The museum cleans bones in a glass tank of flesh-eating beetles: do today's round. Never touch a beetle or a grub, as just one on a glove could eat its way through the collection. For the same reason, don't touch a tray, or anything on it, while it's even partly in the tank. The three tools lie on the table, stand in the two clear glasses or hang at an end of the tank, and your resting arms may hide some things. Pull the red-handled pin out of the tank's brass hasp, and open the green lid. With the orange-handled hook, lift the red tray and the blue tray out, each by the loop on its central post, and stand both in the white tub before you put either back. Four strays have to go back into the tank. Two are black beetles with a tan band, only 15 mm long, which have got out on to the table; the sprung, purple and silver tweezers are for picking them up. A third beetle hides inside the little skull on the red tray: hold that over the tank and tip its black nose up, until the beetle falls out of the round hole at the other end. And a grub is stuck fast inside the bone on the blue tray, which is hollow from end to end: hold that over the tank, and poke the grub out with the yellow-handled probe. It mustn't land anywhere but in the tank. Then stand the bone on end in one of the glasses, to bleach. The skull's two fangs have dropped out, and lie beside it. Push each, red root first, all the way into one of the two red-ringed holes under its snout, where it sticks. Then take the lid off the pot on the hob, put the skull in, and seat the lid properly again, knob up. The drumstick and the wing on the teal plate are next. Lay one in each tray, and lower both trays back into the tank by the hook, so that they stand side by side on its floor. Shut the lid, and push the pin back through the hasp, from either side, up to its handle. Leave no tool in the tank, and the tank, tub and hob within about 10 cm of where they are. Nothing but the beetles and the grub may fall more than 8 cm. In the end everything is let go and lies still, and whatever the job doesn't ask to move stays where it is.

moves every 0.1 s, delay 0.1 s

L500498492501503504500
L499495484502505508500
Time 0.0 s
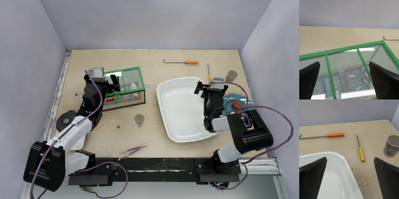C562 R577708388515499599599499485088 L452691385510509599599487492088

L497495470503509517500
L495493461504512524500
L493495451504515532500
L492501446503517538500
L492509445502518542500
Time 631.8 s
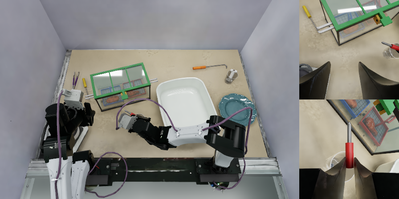C562 R485718344442541570542441569013 L437691340521546586598492480050

R530450525542469496490 L552492541528515494500
R524455532543469495490 L549491541527514495500
R507458547542469494490 L545488537526514495500
R495462553541468493490 L544487530524515494500
R485468549537469494490 L534483523522512494500
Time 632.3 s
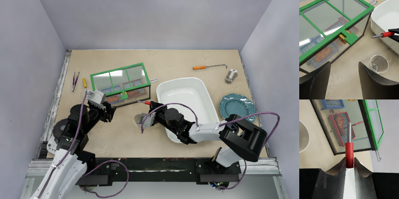C562 R502711360427523564516414549013 L459696351547526585588494453050

R480472542533470494490 L527479517520509495500
R470473521526475497490 L517479510516506496500
R463476506519481499490 L510483506512504498500
R462480495512487501490 L501484506509500499500
R466483492507492503490 L495486507506497500500
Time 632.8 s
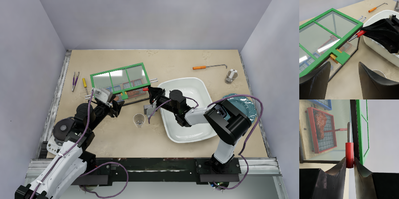C562 R497710376415517550498405530013 L467693356555512583584497445050

R476484494506495504490 L495490506504497500500
R486486497505497503490 L497491505503498500500
R496495495503498502490 L497491505503498500500
R500502492502498501490 L497491504503498500500
R500502492 L497491504503498500500
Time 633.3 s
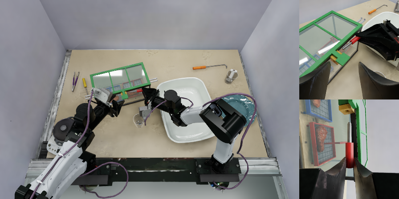C562 R491709375413516546497404528013 L467692356555511583584498445050

R500502493 L498491504504498500500
R500499493 L498491504503498500500
R499495494503498502490 L498491504503498500500
R499494494503498502490 L497491504503498500500
R499494494503498502490 L497491505504498500500
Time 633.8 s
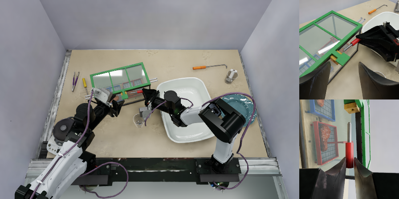C562 R491711374413518546496404529013 L467692356555511583584498445050

R499494494503498502490 L497491504503498500500
R499494494503498502490 L498491504503498500500
R499494494503498502490 L498491504504498500500
R499494494503498502490 L498491504504498500500
R498493495503498502490 L497491505503498500500
R497493496502498502490 L497491505503498500500
R497493497 L497491504504498500500
R497494497 L498491504504498500500
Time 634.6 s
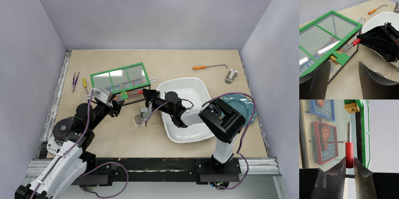C562 R492711374413517546497404528013 L467692356555511583584498445050

R498495497 L498491504503498500500
R498494497 L498491504503498500500
R498494497 L497491505503498500500
R498495497 L497491504503498500500
R498494497 L497491504504498500500
R498494497 L498491504503498500500
R498495497 L498491504503498500500
R498495497 L498491504504498500500
R498495497 L497491504504498500500
R498495497 L497491505504498500500
R498495497 L497491505503498500500
R498495498 L498491504503498500500
R498495498 L498491504503498500500
R499496499 L498491504503498500500
R499496499 L497491504503498500500
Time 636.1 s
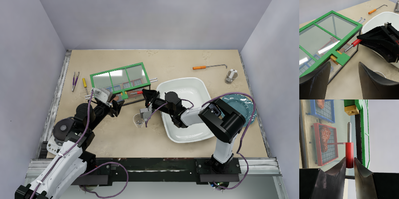C562 R491711373412516545497404528013 L467692356555511583584498445050

R499496500 L497491504504498500500
R495496499 L498491504503498500500
R491495498 L498491504503499500500
R489495498 L498491504503499500500
R489495502 L498491504503499500500
R494495508 L498492504503499500500
R498495512501503500490 L498492504503499500500
R500497511501503500490 L498492503503499500500
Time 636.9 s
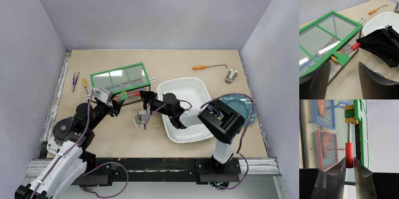C562 R488710371411515542496404527013 L467692356554511583584498445050

R500499511501503499490 L499493503503499500500
R500499510500503499490 L499493503503499500500
R500499510500503500490 L499493503503499500500
R500499510500503500490 L499493503503499500500
R500499510500503500490 L499493503503499500500
R500499510500503499490 L499493502
R500499510500503499490 L498493502
R500499510500503499490 L499493502
